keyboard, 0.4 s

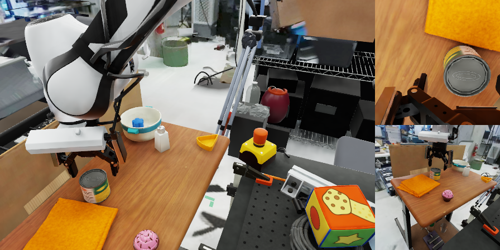R -217 438 455, 2 100 0, -100 2 -3, 89. Camera 507, 0 55 84, 100 0 0

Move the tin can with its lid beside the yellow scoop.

> f17 x1
